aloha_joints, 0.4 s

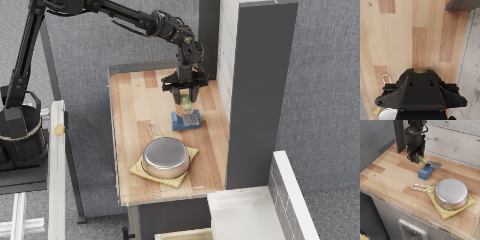R joints 11 24 11 4 58 -81, 344 74 52, 1 0 -100, 100 2 1, 22. Camera 203 -828 837, 10 72 -68, 99 -15 0
[0.184, 0.418, 0.183, 0.064, 1.006, -1.420, 0.43]

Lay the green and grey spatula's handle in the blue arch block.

[0.173, 0.482, 0.218, 0.065, 0.936, -1.426, 0.31]
